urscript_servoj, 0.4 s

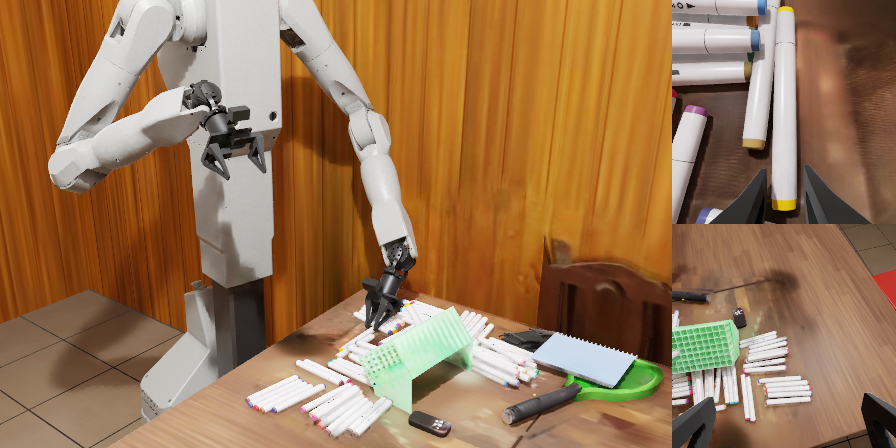R joints 14 -31 10 142 -68 -54 -60, 439 -212 522, 78 1 -63, 0 -100 -2, 89. L joints 14 33 -55 -58 8 -7 36, 445 160 22, 17 -66 -73, -97 -25 0, 22. Torso joints -37. Base. Head 8 66. Camera 1684 -938 920, -74 58 -34, 62 79 0
servoj([0.2366, -0.5399, 0.1703, 2.4711, -1.1955, -0.9492, -1.0389]) # right
rq_move(2) # right
servoj([0.2530, 0.5844, -0.9556, -1.0097, 0.1343, -0.1307, 0.6264]) # left
rq_move(192) # left
set_torso([-0.037])
set_base([0.000, 0.000, 0.0000])
set_head([0.1429, 1.1577])

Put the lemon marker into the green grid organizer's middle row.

servoj([0.2616, 0.5631, -0.9576, -0.9763, 0.1323, -0.1426, 0.6264]) # left
rq_move(189) # left
set_base([0.000, 0.000, -0.0001])
set_head([0.1430, 1.1588])
